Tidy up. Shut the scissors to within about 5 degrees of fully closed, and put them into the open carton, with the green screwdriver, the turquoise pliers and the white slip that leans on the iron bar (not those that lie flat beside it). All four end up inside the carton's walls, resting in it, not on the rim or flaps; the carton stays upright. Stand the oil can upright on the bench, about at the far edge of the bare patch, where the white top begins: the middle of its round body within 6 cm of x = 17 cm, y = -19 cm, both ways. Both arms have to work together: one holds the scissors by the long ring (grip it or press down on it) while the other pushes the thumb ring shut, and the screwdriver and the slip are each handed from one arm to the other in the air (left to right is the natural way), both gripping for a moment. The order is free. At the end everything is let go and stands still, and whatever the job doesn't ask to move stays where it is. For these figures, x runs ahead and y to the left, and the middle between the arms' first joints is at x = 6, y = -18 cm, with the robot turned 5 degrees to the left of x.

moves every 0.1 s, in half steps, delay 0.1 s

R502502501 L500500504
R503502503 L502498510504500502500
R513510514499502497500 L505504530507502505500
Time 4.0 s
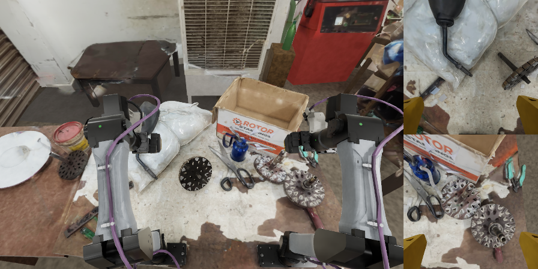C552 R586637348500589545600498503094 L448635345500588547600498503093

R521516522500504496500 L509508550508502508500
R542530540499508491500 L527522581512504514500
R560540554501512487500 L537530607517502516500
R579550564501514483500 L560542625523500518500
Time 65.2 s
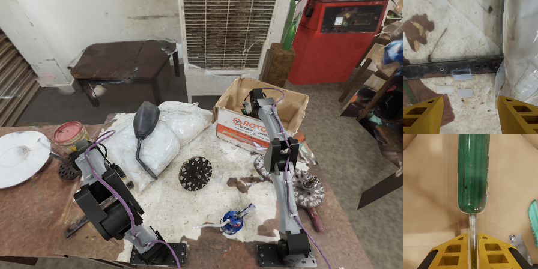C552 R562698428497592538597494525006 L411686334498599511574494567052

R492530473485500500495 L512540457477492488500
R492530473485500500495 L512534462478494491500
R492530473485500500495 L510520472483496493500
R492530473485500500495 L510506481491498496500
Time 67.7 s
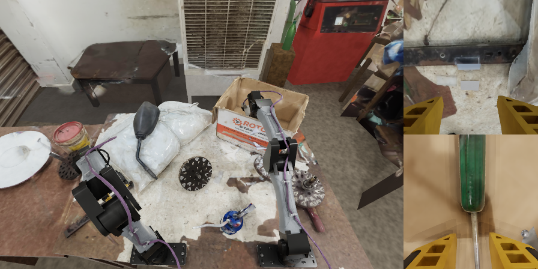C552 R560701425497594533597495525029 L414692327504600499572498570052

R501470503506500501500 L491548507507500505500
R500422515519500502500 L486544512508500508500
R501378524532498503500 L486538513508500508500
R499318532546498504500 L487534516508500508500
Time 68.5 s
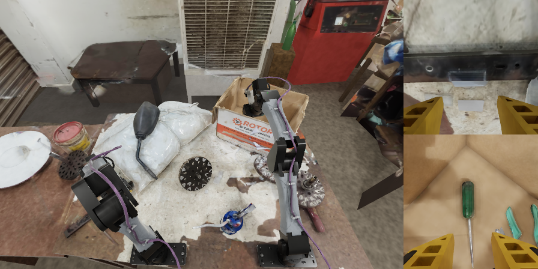C552 R560675430495584553597492523038 L414704326504600498571498570052

R502314510552498505507 L491516511505500504500
R503354503542498503506 L494512508505500504500
R503376503536498502500 L494510508505500504500
R504406502528498501500 L495508507
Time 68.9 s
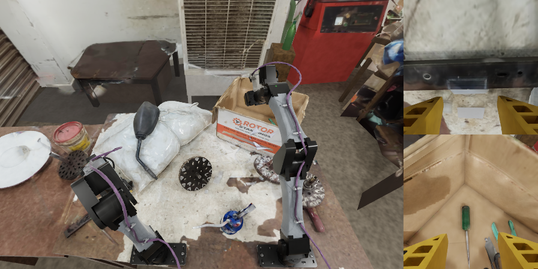C552 R560654431493572569597489521048 L414705327504600499571498570052

R502424501522498500500 L495508507
R503436499519498502500 L495506507
R503438499517498501500 L496506505
R503438499517498501500 L496506505
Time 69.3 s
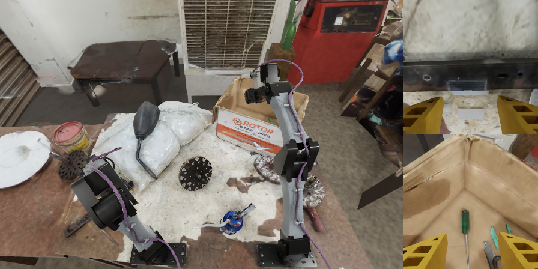C552 R560651431493570571597489521049 L414705327504600499571498570052

R503436499517498501500 L496506505
R503434499517498501500 L496506505
R503434499517498501500 L496506505
R503434499517498501500 L496504505
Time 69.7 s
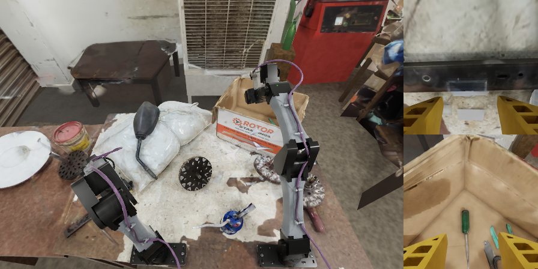C552 R560651431493570571597489521049 L414706327503600499571498570052

R503434497517498501500 L496502505
R503436499517498501500 L498502504
R503438499517498501500
R503438499517500501500
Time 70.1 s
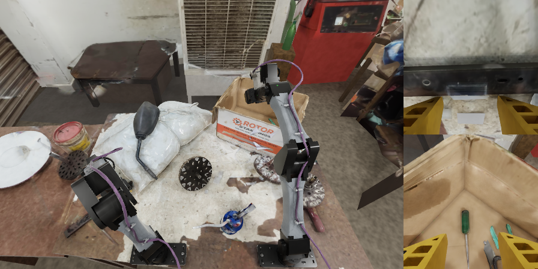C552 R560651431493570571597489521049 L413706328502600500571498570052

R503438499517500501500
R503440497517500501500
R503442499515498500500
R503446499515498500500
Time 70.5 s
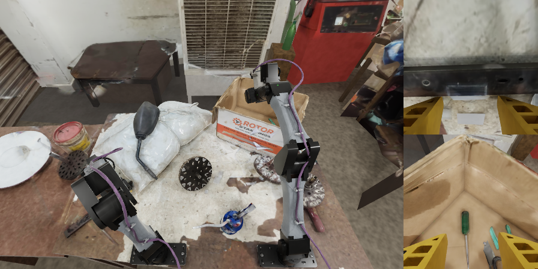C552 R560650432493569572597489521049 L413706328502600501571498570052

R503450499513498501500
R503452499513500501500
R503452499513500501500
R503454499513498501500
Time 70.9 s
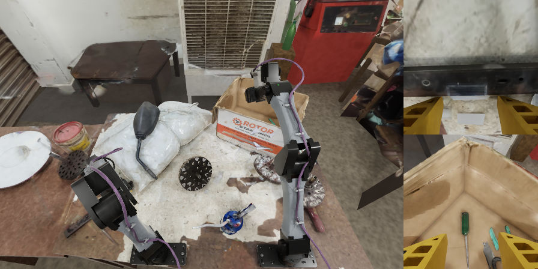C552 R560649432493568573597489521049 L413706328502600501571498570052

R503454499513498501500
R503454499513498501500
R503454499513498501500
R503454499513498501500
R503456499513500501500
R503464499511500500500
R503482499
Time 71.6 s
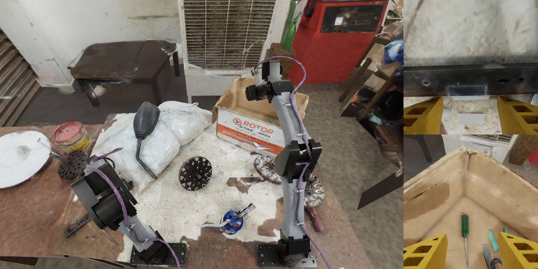C552 R560644431492565575597488520049 L413706328502600501571498570052

R502504501
R501518503
R501520503
R501520503
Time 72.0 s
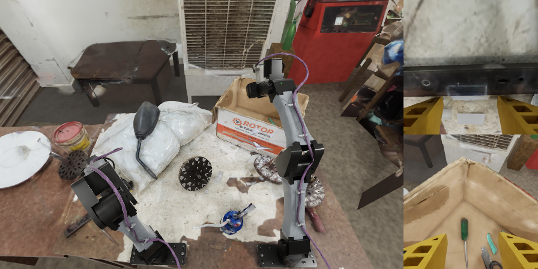C552 R560641431492563578597488520049 L413706328502600501571498570052

R501520503 L500500500500500500495
R501520503 L500500500500500500495
R501520503 L500500500500500500492
R501520503 L500500500500500500492
R501520503 L500500500500500500492
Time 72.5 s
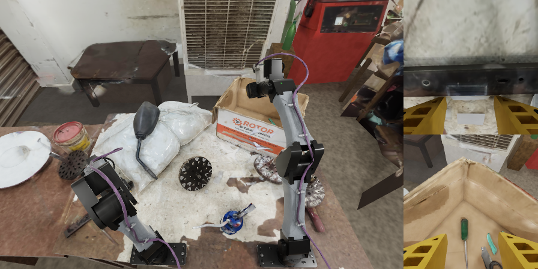C552 R560641431492563578597488520049 L413706328502600501571498570045

R501520503 L500500500500500500492
R499518502 L500500500500500500492
R499518502 L500500500500500500492
R501518503 L500500500500500500492
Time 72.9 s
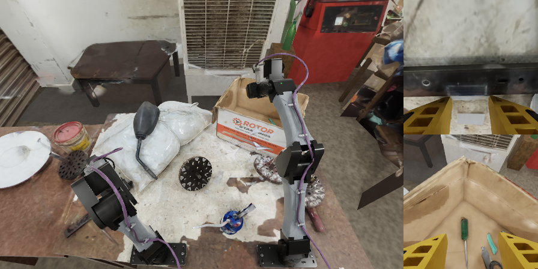C552 R560641431492563577597488520049 L413706327502600501571498570034

R501516503 L500500500500500500495
R501516503 L500500500500500500495
R499516502 L500500500500500500506
R501516503
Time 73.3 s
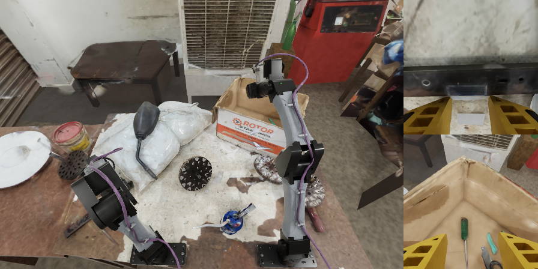C552 R560641431492563577597488520049 L413706327502600501571498570034

R501516503
R501516503
R501516503
R499516502
R499516502
R501516503
R501516503
R501516503
R501516503
R501516503
R499514502
R499514502
R499514502
R501514503
R501514503
R501514503
R501514503
R501514503
R501514503
R499514502
R499514502
R499514502
R501514503
R500512500 L500496500
R498510499496498500500 L500494500
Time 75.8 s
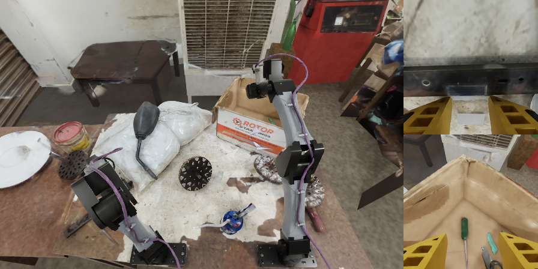C552 R560642431492563577597488520049 L413706327502600501571498570034

R496508490494494504500 L500480500
R493502482495490507500 L500466500
R486498461490484513500 L503434499
R481490446490478519500 L502402501502502501500
